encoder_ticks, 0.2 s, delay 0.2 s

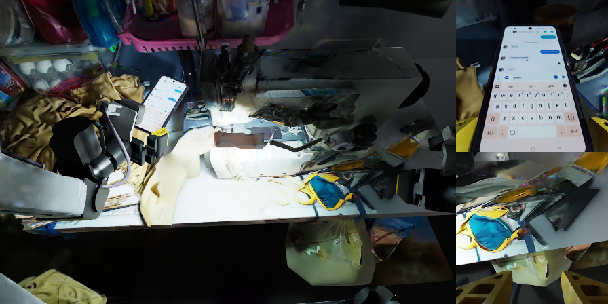R joints -45 66 43 -41 -16 -31, 220 -381 193, 49 -9 -87, -17 -99 0, 37. L joints -1 107 29 56 24 13, 416 154 150, 84 -43 -33, -47 -88 -7, 80. Camera 57 2 639, 49 -6 -87, -7 -100 3
1535,2801,2534,1578,1864,1692,37,2033,3262,2379,2685,2325,2195,80

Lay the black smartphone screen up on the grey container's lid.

1535,2801,2534,1578,1864,1692,37,1956,3394,2566,2632,2056,2110,39
